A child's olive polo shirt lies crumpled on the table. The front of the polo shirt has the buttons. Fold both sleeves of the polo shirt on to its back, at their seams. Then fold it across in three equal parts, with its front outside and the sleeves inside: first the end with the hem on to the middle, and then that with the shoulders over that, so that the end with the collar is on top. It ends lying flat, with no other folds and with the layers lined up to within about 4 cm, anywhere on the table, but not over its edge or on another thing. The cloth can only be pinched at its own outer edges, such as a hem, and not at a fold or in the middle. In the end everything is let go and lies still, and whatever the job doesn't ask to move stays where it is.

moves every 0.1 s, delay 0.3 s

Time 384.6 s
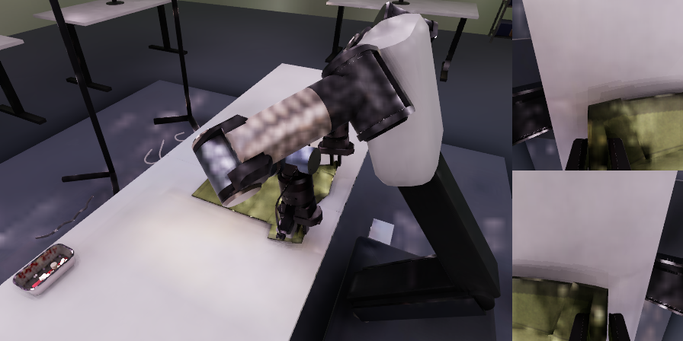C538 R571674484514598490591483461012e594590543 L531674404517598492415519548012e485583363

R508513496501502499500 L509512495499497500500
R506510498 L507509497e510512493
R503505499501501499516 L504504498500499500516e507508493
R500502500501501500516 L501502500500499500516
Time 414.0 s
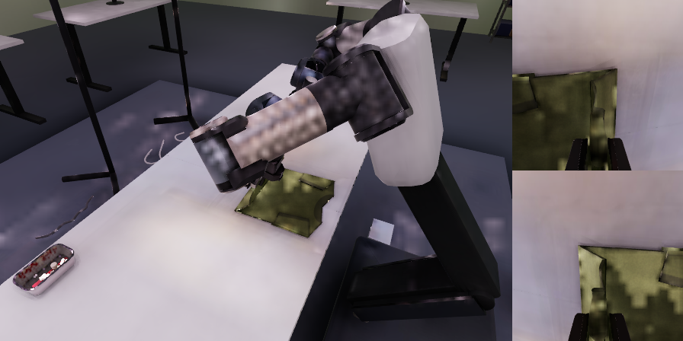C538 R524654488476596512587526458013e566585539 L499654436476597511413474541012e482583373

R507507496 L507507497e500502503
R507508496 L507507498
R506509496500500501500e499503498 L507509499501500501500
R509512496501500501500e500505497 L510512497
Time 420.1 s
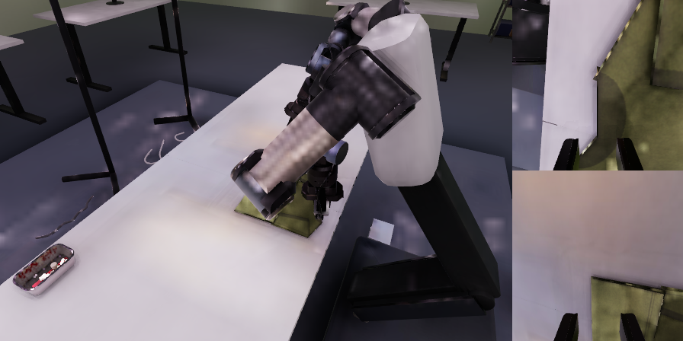C538 R532649505469594515584534459030e581569550 L551679436515598511403512519026e501609380

L501503500
L500503500500501500500
L500503500
L500503500
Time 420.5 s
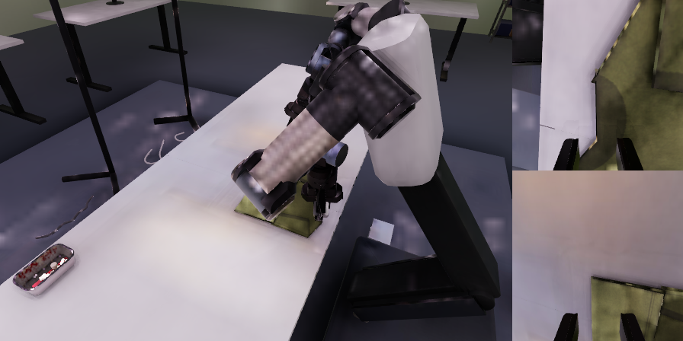C538 R532649505469594515584534459030e581569550 L551680437515598512403512520026e501609380

L501502500500501500500
L500502500
L500502500
L500503501
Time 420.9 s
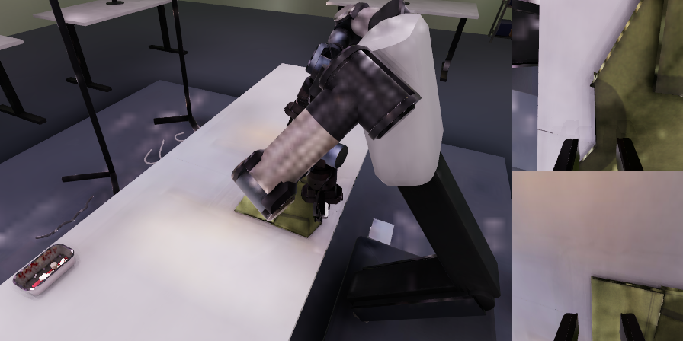C538 R532649505469594515584534459030e581569550 L551681436515598511403512520026e501609380

L501503500
L501502500
L501502500
L500503501
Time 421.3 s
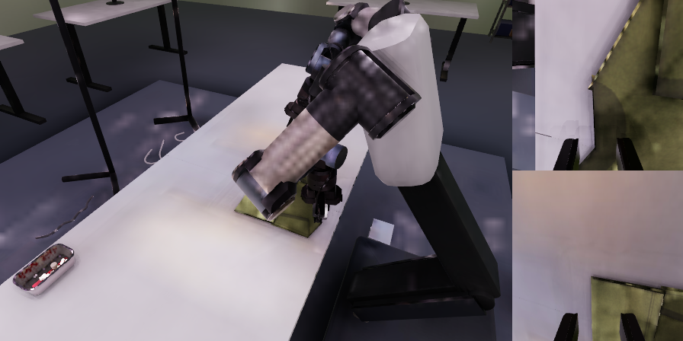C538 R532649505469594515584534459030e581569550 L551682436514598511403512521026e501609380

L500502501500501499474
L501501501500501499474
L503501498500500499486
L500500499500500500489
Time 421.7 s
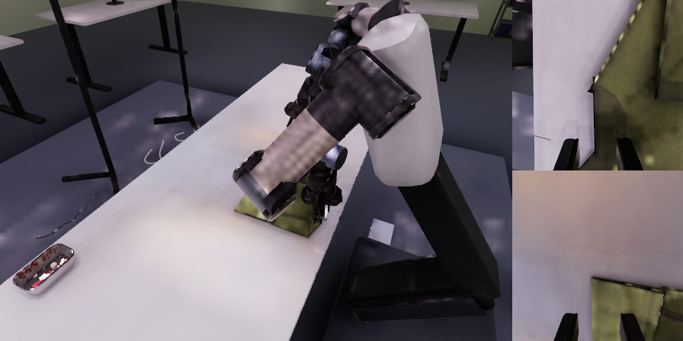C538 R532649505469594515584534459030e581569550 L551683437514598511403512521020e502609380

L500500499500500500489
L500500499500500500489
hold
hold
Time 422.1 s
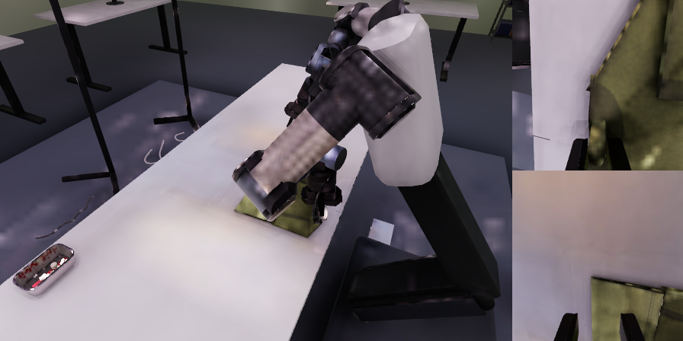C538 R532649505469594515584534459030e581569550 L551683437515598511403512521012e502609381

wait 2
L496484502493501503507
L492468503486502505500
L489459513486503506500
L487461511485503507500
L482460514488505502500
L477458516490506496500e475464537
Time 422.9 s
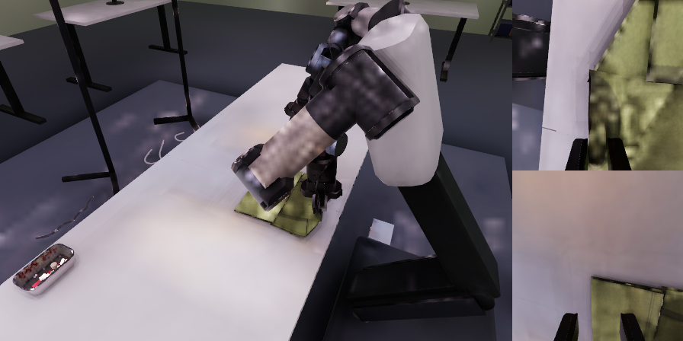C538 R532649505469594515584534459030e581569550 L549675435511599496403511522012e500608389

L468460519491506494500e469455530
L461462522492506494500
L472476517495503495500
L483488512498502497500e488475509
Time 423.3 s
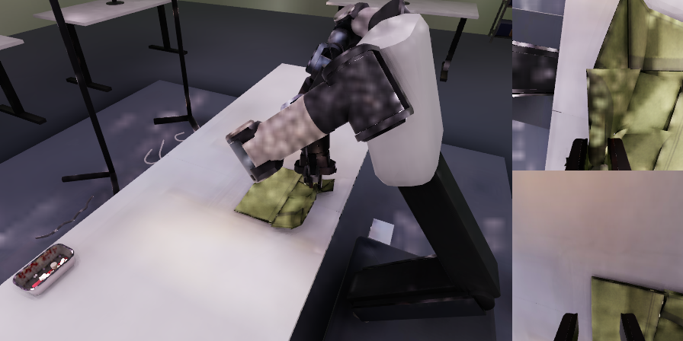C538 R532649505469594515584534459030e581569550 L542659439511597476405517527012e495600404

L488492507498502497500e488475509
L485492507499502499500
L486493507499502498500
L488493507498502497500e493480507
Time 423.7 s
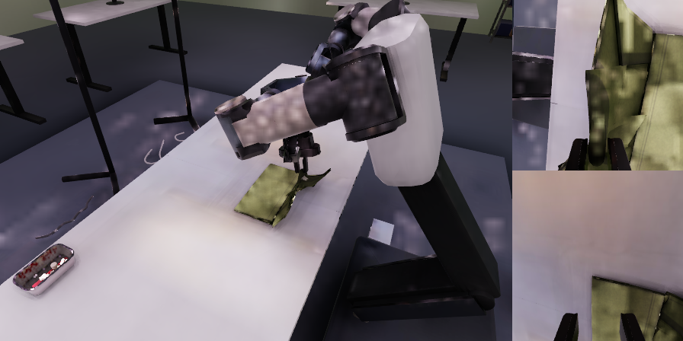C538 R532649505469594515584534459030e581569550 L532651445516594469409526531012e489589410

L487492508498501497500e493476509
L489495505
L490498505500501500500
L490500506500503500500
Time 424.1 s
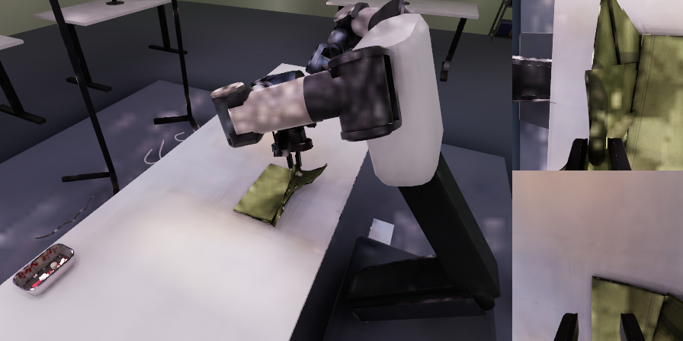C538 R532649505469594515584534459030e581569550 L527648447519592466411531533012e486582412

L487500508e498484507
L488501508500502499500e497483508
L485500507500502500500
L486500507500502500500
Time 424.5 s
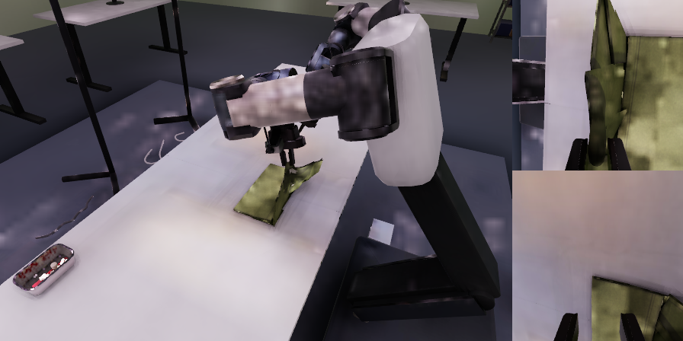C538 R532649505469594515584534459030e581569550 L523648449519592465412532534012e485578413

L488500507500502500500
L489503507501502500500
L489505507501502499500e501492506
L489506507500502500500e501492507
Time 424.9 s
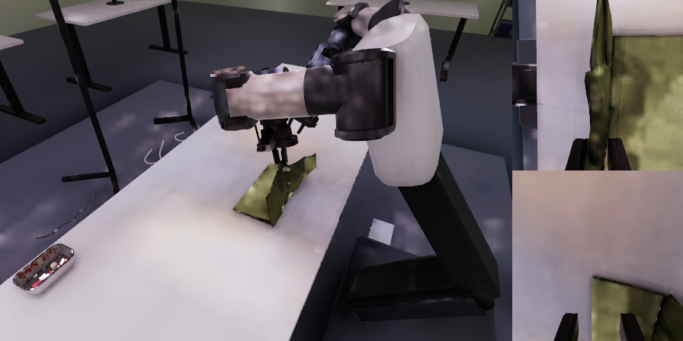C538 R532649505469594515584534459030e581569550 L517648451519591464413532537012e485574415

L488505507500502501500
L489506507501503500500
L489506506
L490507506501502500500
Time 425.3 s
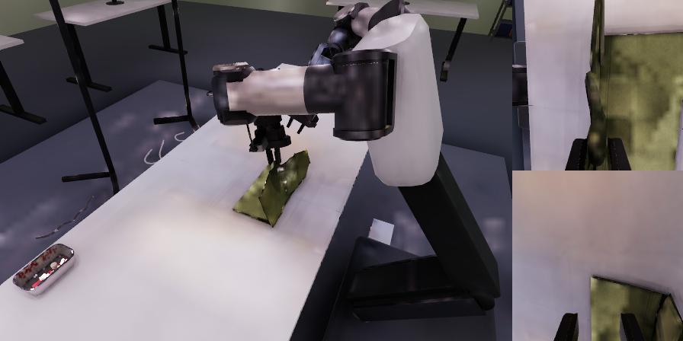C538 R532649505469594515584534459030e581569550 L512650454518591464414533539012e485572417

L494505505
L494506504
L493508505500502499500
L491510505e504500507
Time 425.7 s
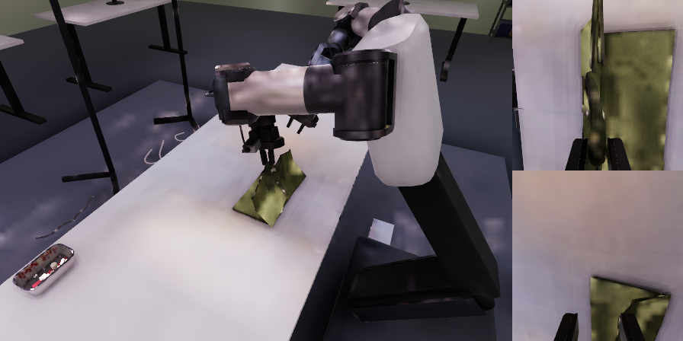C538 R532649505469594515584534459030e581569550 L508653456517592465415532542012e486573419

L492510506501501500500e504500507
L491509506501502500500
L491509506
L492510505501501500500
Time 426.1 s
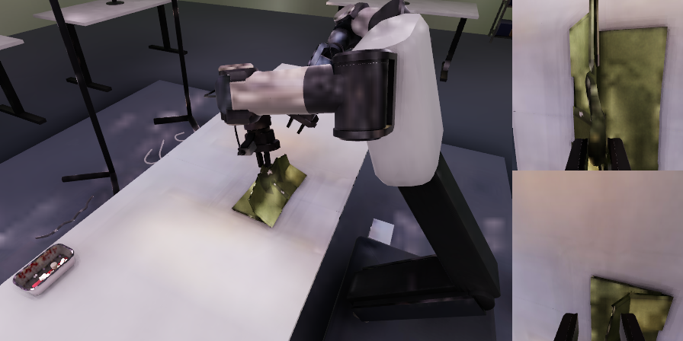C538 R532649505469594515584534459030e581569550 L505656457517592464416533544012e488574421

L493511505501501500500
L493511505501502499500
L493511505
L493512505501502499500
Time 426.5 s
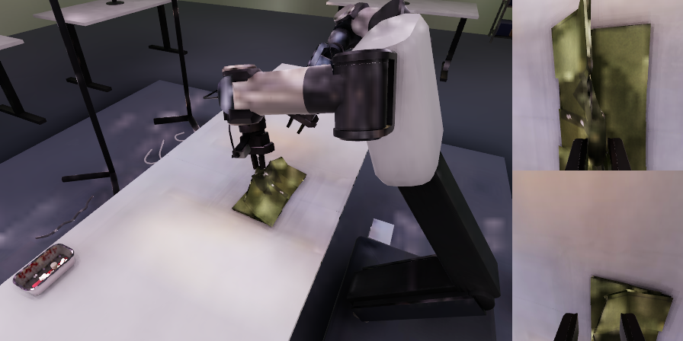C538 R532649505469594515584534459030e581569550 L500660459517592465417532546012e490576423

L493512505
L493512505501501500500
L493511505502502500500
L495510504
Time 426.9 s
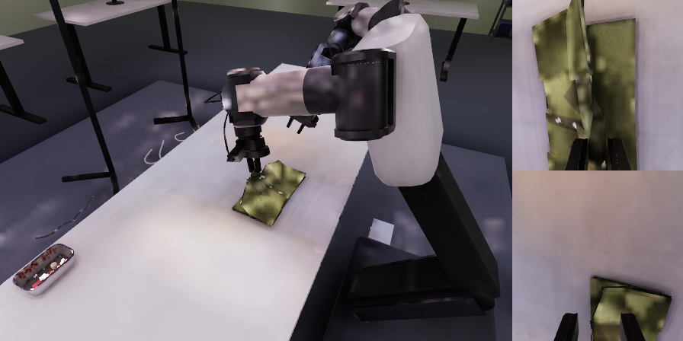C538 R532649505469594515584534459030e581569550 L497665461517592466419533548012e492578425

L498505502500501499516
L501502501500500499516
L501500501500500500510
L502500502
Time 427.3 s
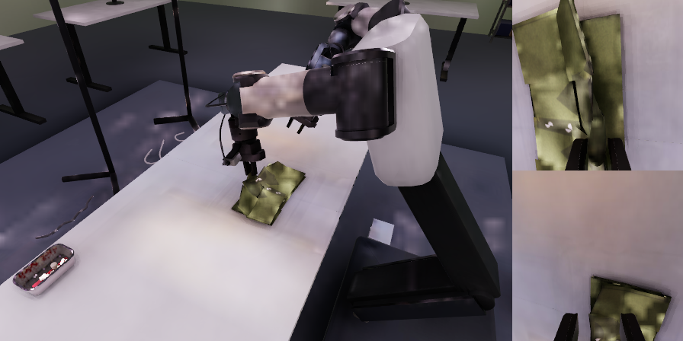C538 R532649505469594515584534459030e581569550 L494669463517593467420532550015e495581427

L501499502
hold
hold
L501486498500500500505
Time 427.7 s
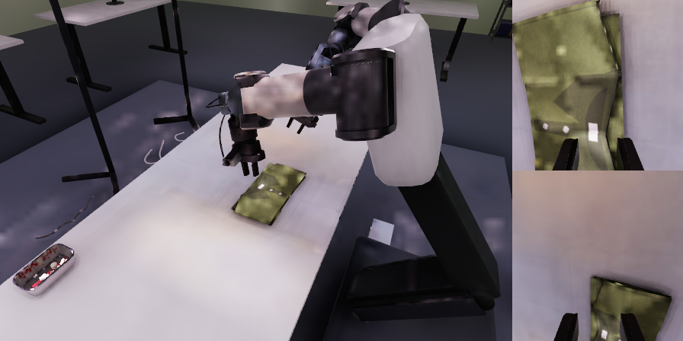C538 R532649505469594515584534459030e581569550 L494669463517593467420533550027e496581427

L501473494500500500505
L500466490
L501466487
L501467484
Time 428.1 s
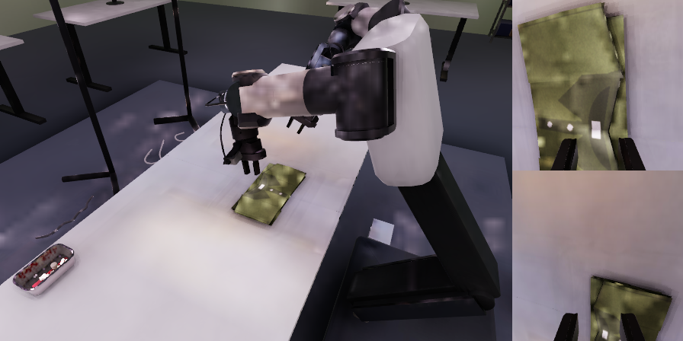C538 R532649505469594515584534459030e581569550 L495668462517593467420533550029e495580427

L501467481
L501480489
L500493497
hold
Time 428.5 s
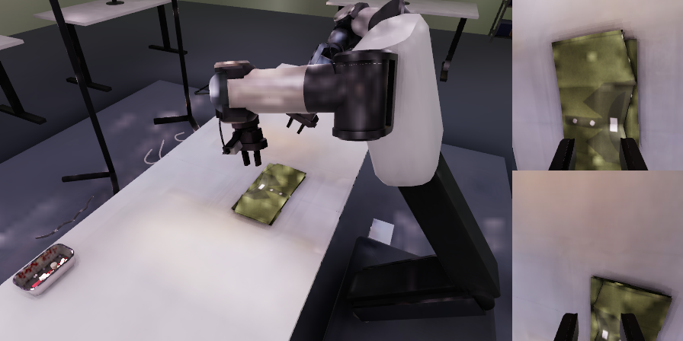C538 R532649505469594515584534459030e581569550 L495652456517593467420533550031e485571418

hold
hold
hold
hold
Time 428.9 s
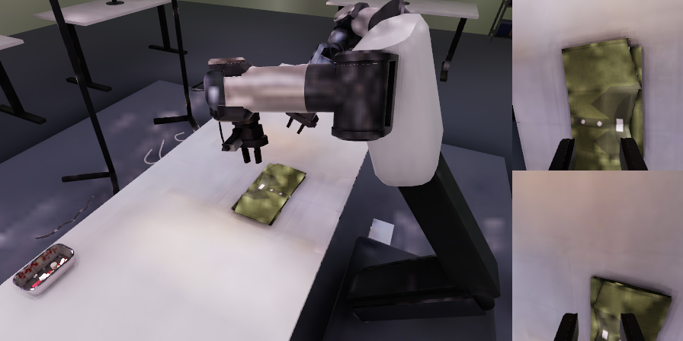C538 R532649505469594515584534459030e581569550 L496649454517593467420532551031e483568414

hold
hold
hold
hold
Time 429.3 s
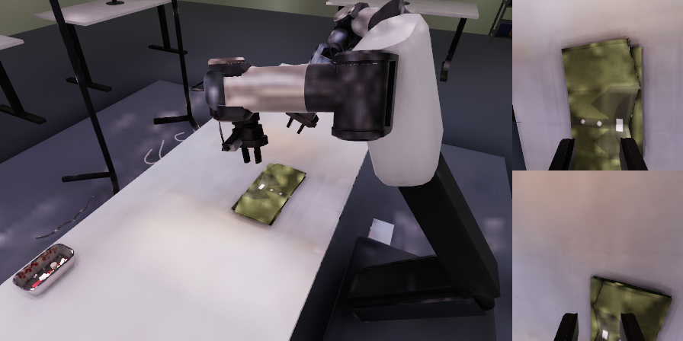C538 R532649505469594515584534459030e581569550 L496649454517593467420532551031e483568414

hold
hold
hold
hold
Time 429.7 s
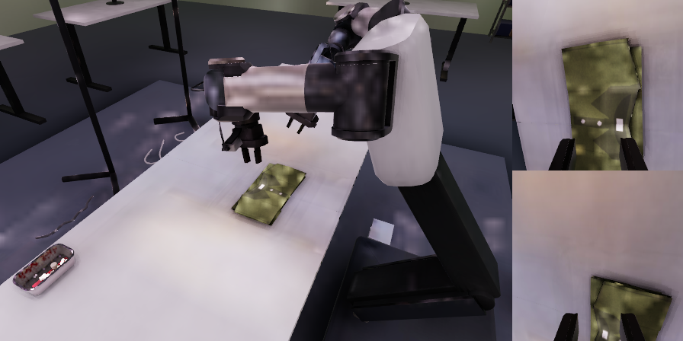C538 R532649505469594515584534459030e581569550 L496649454517593467420532551031e483568414

done
